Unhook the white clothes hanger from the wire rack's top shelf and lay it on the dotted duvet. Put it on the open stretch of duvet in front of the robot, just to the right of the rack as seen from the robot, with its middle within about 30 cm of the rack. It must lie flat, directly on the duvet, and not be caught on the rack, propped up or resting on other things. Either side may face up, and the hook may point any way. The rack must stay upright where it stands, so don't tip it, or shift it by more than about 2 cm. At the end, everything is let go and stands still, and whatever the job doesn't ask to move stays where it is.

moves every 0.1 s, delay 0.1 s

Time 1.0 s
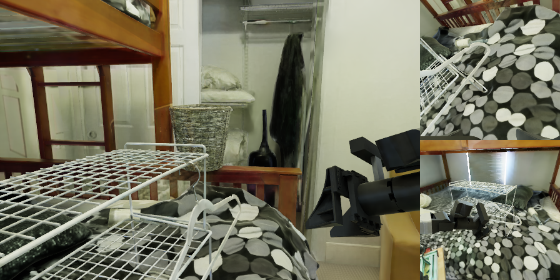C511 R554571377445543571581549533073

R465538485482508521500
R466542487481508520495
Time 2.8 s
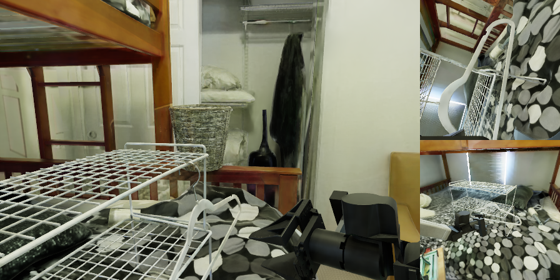C511 R524579371434519572537593509067

R504529496495501495500
R503529495495501495500
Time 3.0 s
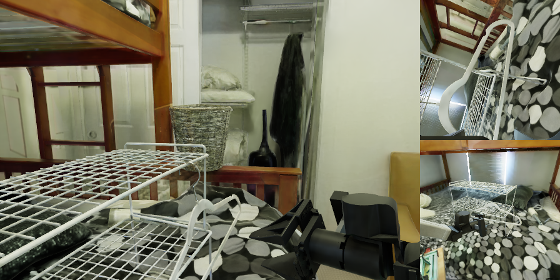C511 R524579371434519573536593508067

R503529495495501495500
R502524496496501496500
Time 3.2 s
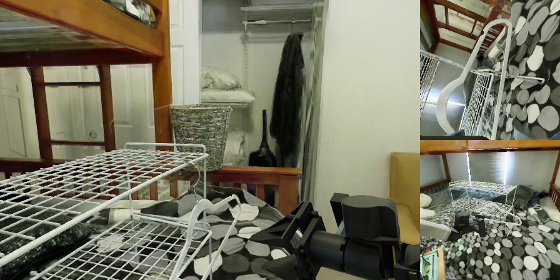C511 R524582370435521573538592507067

R502513498497501498500
R501504499
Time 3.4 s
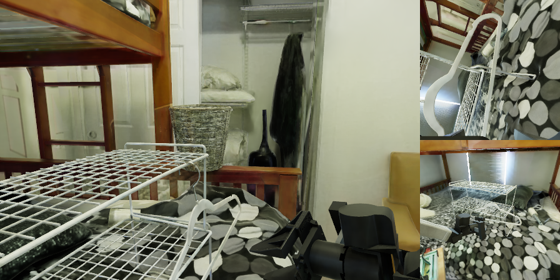C511 R525586369436525572540591505067

hold
hold
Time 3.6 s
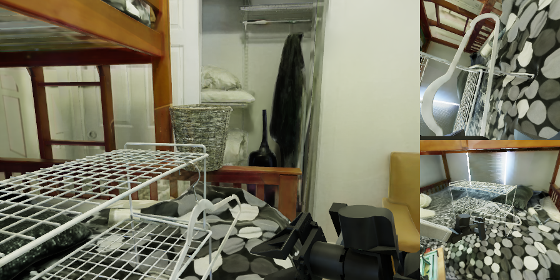C511 R525586369436525573540592504067

hold
R490502505500500502500
R480503510499501505500
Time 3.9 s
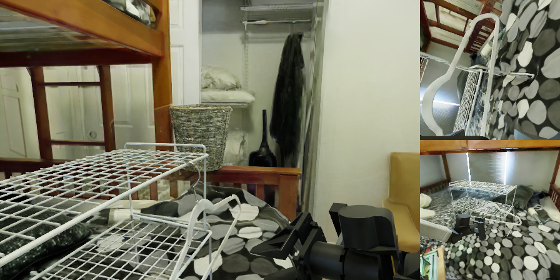C511 R524586370436525573540592504067

R468504516498502508500
R461496520498502512500
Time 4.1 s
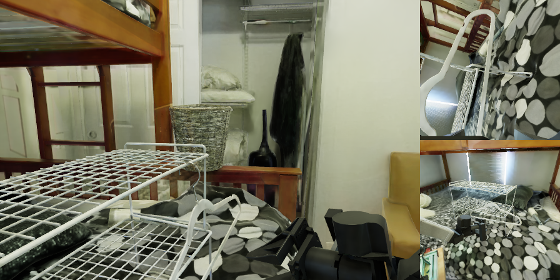C511 R522591370436526572540592502067

R467486518500502513500
R471486516500503513500
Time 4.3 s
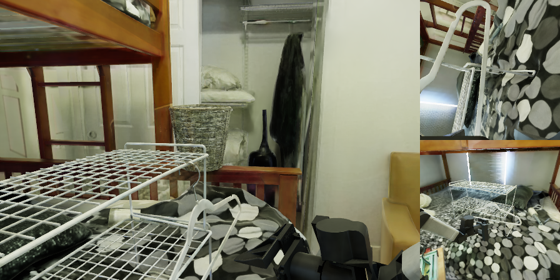C511 R516593373436524572536593500067

R474488515500503512500
R474491514500503511500
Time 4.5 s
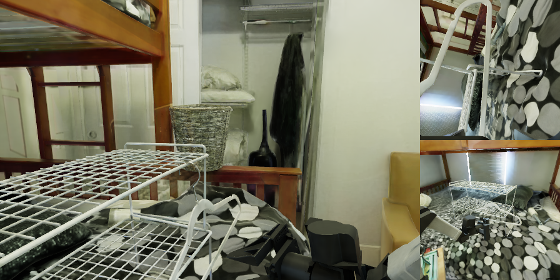C511 R512593375435521573530595499067

R479491513500502510500
R482489512500502509500
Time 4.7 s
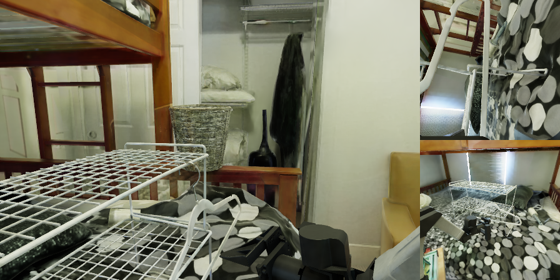C511 R509594376435519574527596498067

R484488511501501507500
R485487509501501506500
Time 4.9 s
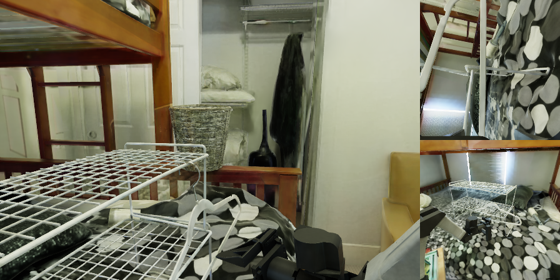C511 R507595377436519574524597497067

R485488508502501505500
R485488508502500504500
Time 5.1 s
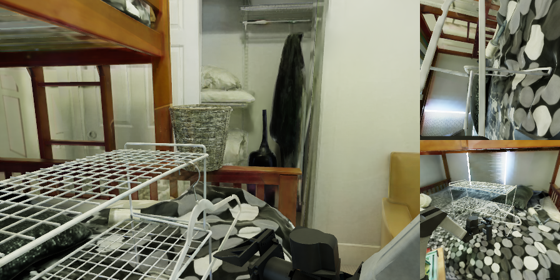C511 R506595378436518575523597496067

R486489509502500504500
R488489508502500504500
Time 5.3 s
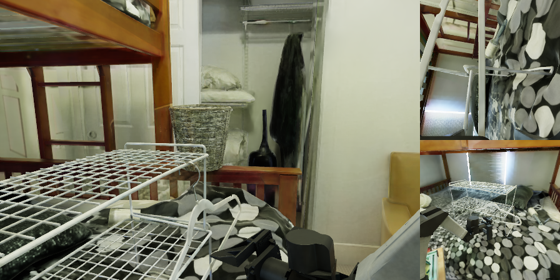C511 R504596379436518575522597496067

R490489506502500503500
R492488505502500503500
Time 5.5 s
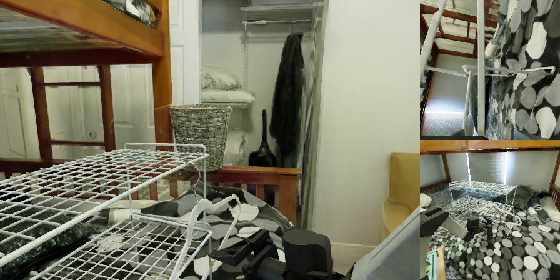C511 R503596379436518575522597496067

R492486505503500503500
R493486505502500503500
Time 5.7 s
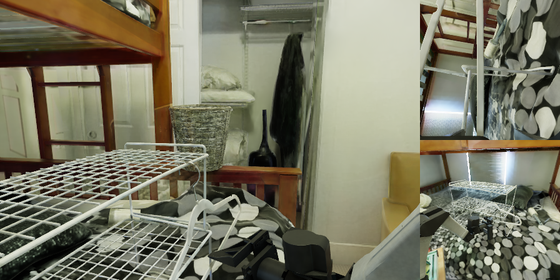C511 R503596379436518575522597496067

R493486505502500503500
R495489504502500503500
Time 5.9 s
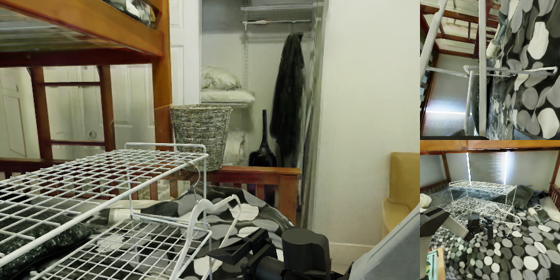C511 R502594380436516575521598497067

R497495502
hold
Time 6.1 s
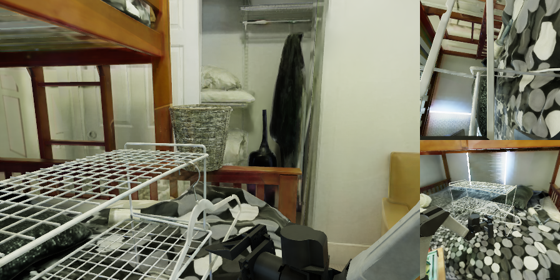C511 R501593380435515575520598498067

hold
hold
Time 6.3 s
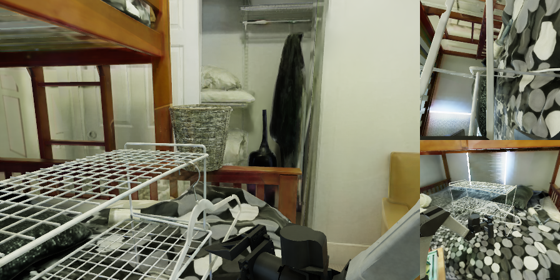C511 R501593380435515575520598498067

hold
hold
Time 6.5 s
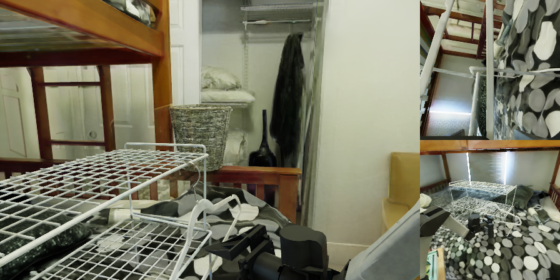C511 R501593380435515575520598498067

hold
hold
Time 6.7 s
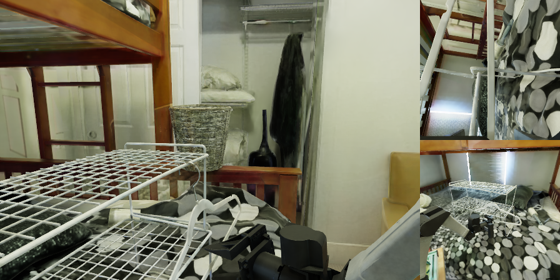C511 R501593380435514575519598498067

hold
R500500500500500500460
R500499500500500500460
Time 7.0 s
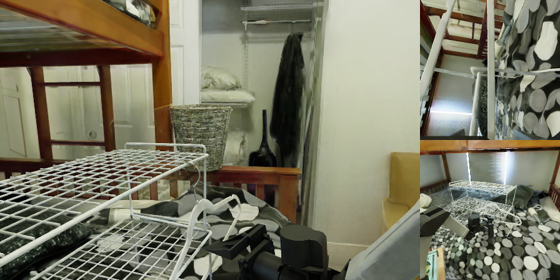C511 R501593380435514575519598498060

R500499500500500500460
R500499500500500500469
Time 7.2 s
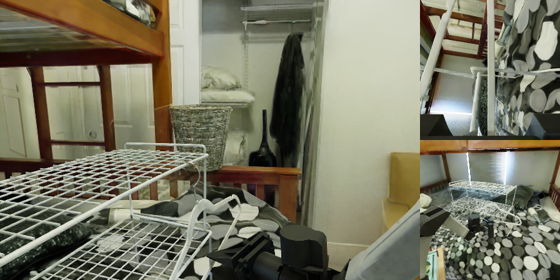C511 R501593380435514575519598498021

R500500500500500500490
R500500500500500500493
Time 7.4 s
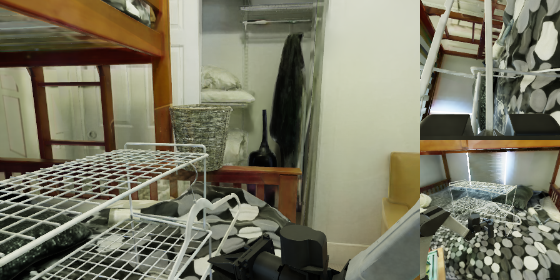C511 R501593380435514575519598498008

R500500500500500499493
R501489500500500500493
R502478499
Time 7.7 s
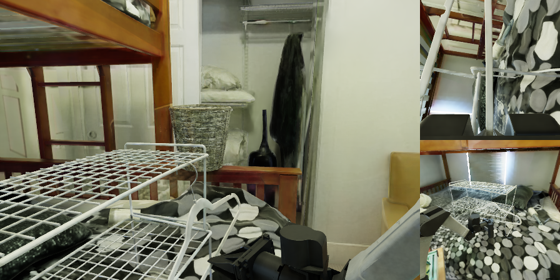C511 R501593381435514575519598498008

R506468498
R510457496
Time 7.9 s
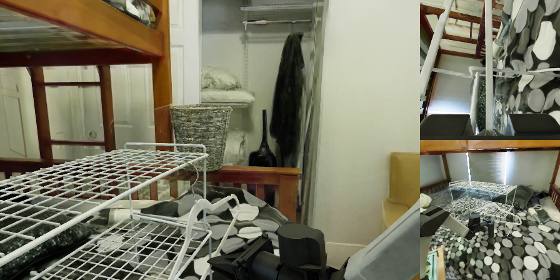C511 R501593380436517575522598496008

R508459497503500503493
R506465498503500504493
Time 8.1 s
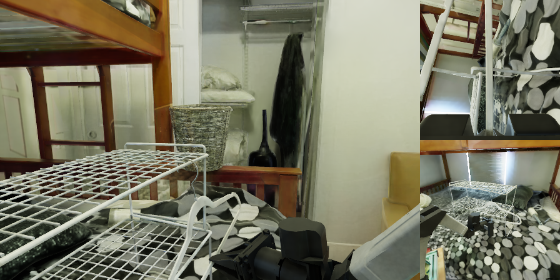C511 R502590380436519575523597496008

R504476499502500503493
R504483500
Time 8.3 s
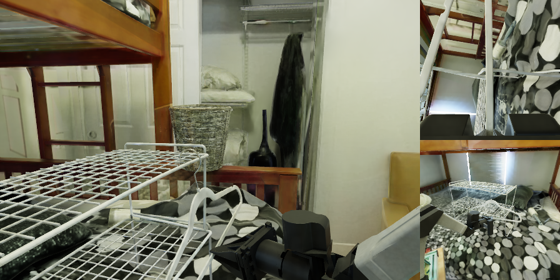C511 R502587380436517575522598496008

R503481500502500503493
R503481500502500503493
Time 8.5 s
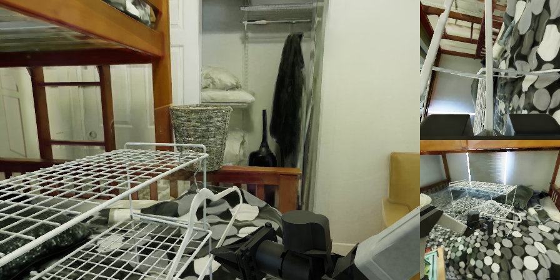C511 R502587380436518575522597496008

R503482500502500503493
R503487500
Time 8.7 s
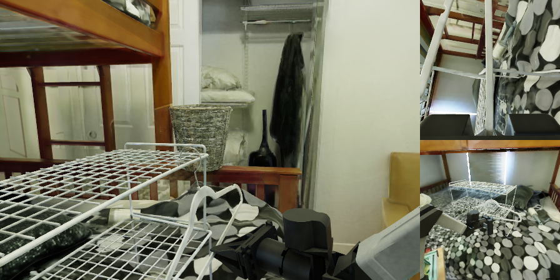C511 R503585380436516575521598497008

R502494500
hold
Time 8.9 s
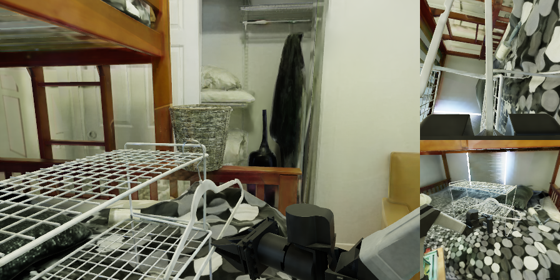C511 R503582379435514575519598498008

R500503500
R500503500
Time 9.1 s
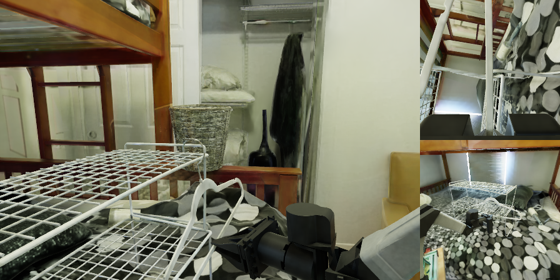C511 R503582379435514575519598498008

R500503500
R500503500
R500503500
R500502500
R500502500
R500502500
R500502500
R500502500
R500502500
R500502500
R500502500
R500502500
R500502500
R513502498
R526502496
R540503498
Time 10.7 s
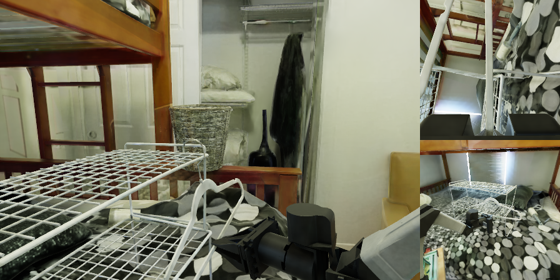C511 R504583379435515575520598498008

R546499503
R546497505
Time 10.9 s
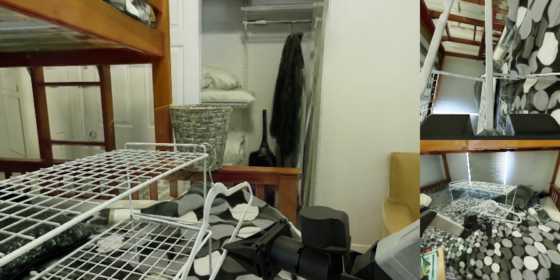C511 R511584379436516575520598497008

R543501507500498499493
R541505509500497498493
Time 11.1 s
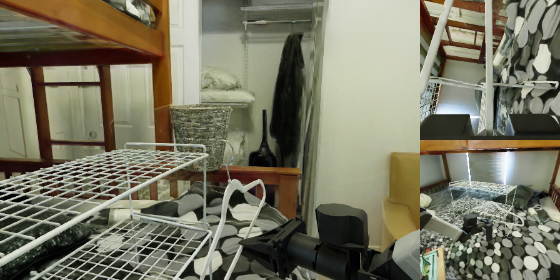C511 R519583381437515576519598497008

R540507510500497497493
R538510512499496496493
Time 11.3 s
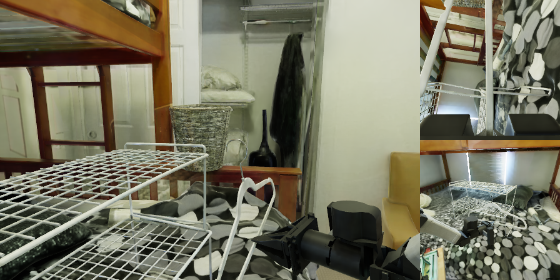C511 R526583384438516577520598497008

R535510513499496494493
R534512514498495493493
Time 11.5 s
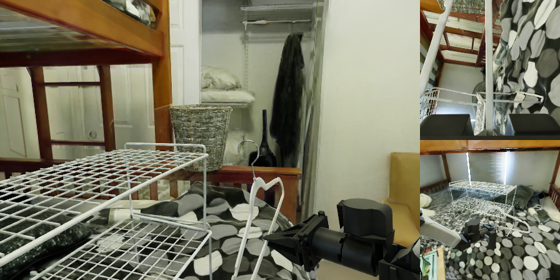C511 R532584388438517577522597496008

R532515515498494490493
R530515517498494489493
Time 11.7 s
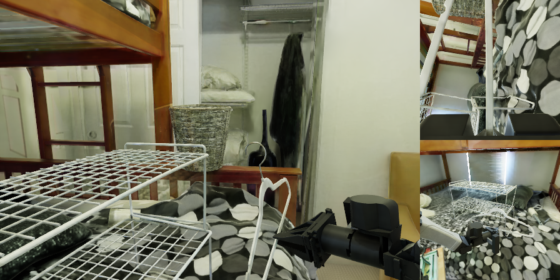C511 R539587392439521576526596494008

R526511519499493488493
R521505524500493486493
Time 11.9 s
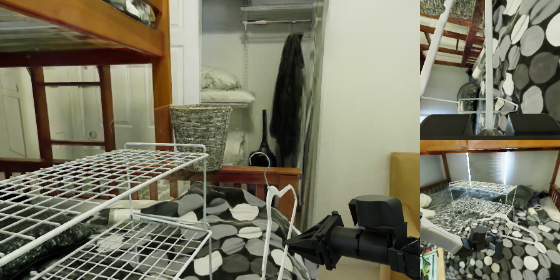C511 R545591395440529574534594490008

R519507528500492483493
R513508521501493487493
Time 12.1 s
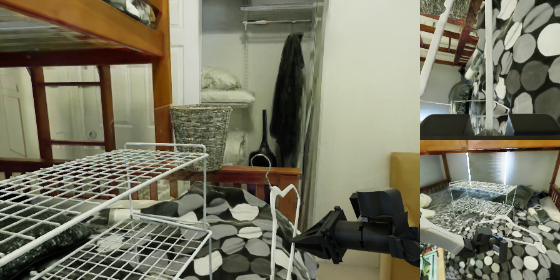C511 R550592399441536572541591489008

R512514520500493484493
R512520520497493481493
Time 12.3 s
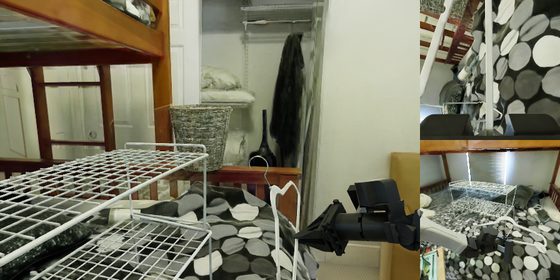C511 R553593403442541571548587489008

R512521525498494478493
R513519527499494477493
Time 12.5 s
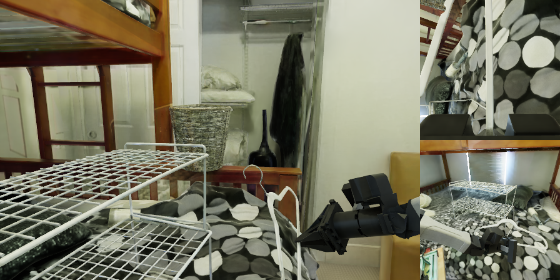C511 R555596405445550567557581487008

R511520526499494476493
R511521527500495475493
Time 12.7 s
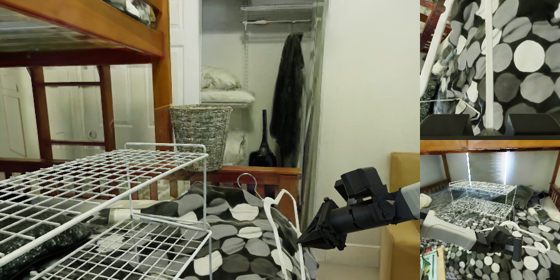C511 R557598408449558563567573487008

R511523526500496475493
R511525525499496474493
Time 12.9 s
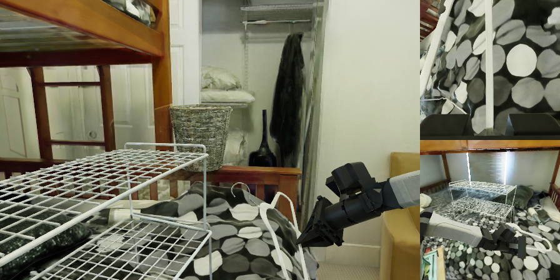C511 R558600411454566560576564488008

R509526523499496474493
R506527522499496474493
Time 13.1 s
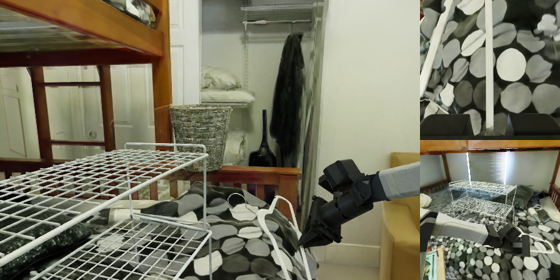C511 R561604416464574557585551488008

R501528519498495474493
R499530517498495474493
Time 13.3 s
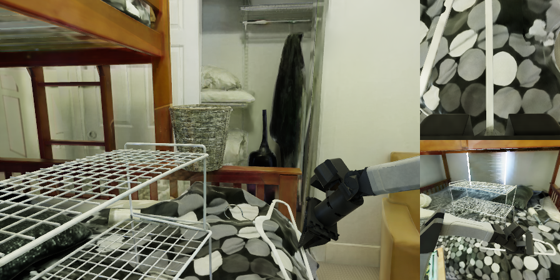C511 R562606417470578555590542488008

R497532516498496475493
R497532513499497478493
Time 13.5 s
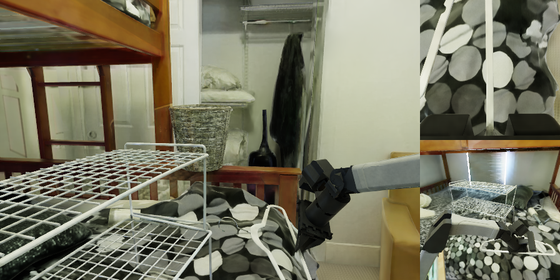C511 R561610420478583552595531491008

R497530511499498481493
R499524508499498486493
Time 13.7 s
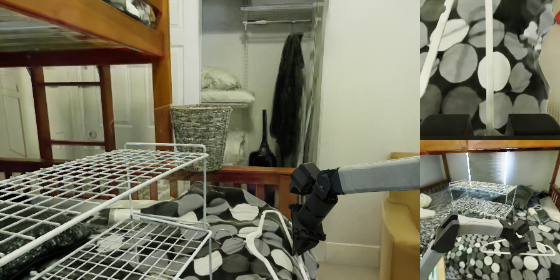C511 R560613421486585551598521492008

R499520507500499490493
R498518505500500493493
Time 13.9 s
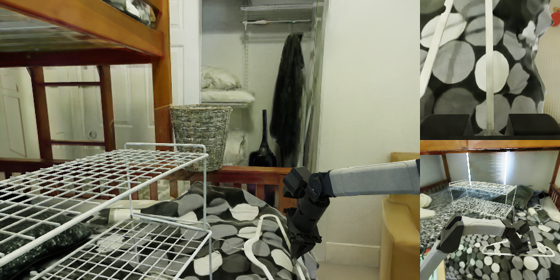C511 R560616423491586550599515493008

R497518502499500494493
R495519500498499495493
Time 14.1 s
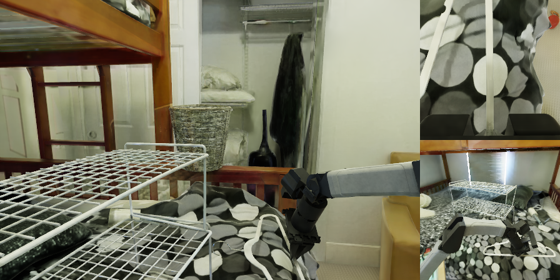C511 R560617424493586551599512493008

R495520499498499495493
R495520500498499495493
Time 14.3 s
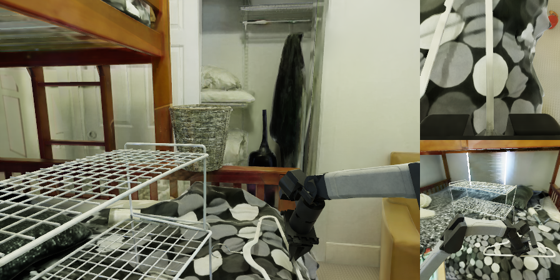C511 R559618424494586551599511493008

R495518499498499495493
R496516499498499496493
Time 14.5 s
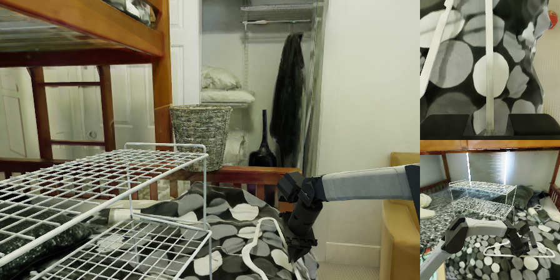C511 R559619424495586550599510494008

R497513499499500497493
R498511499
